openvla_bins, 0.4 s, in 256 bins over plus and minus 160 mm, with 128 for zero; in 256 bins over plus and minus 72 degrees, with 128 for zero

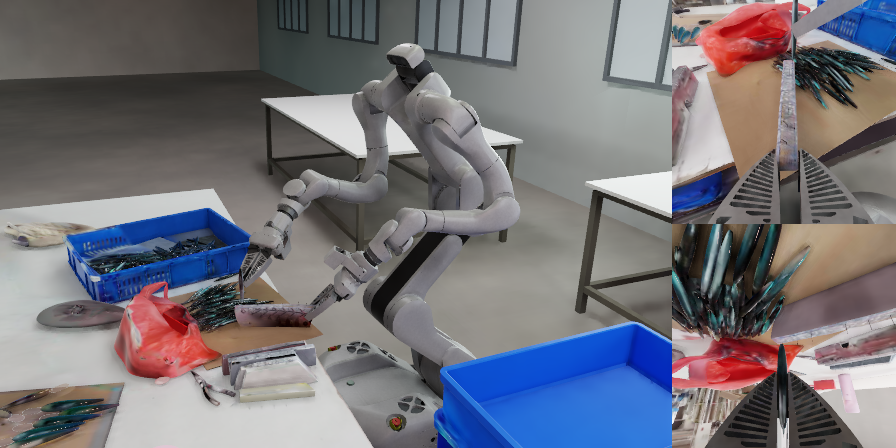R -264 165 1768, -43 76 -49, 86 18 -48, 10. L -75 258 1779, -71 67 23, -1 -34 94, 26. Base. Camera 895, 0 -94 -34

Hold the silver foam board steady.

128 135 132 128 128 128 0 128 128 128 128 128 128 41 128 128 128
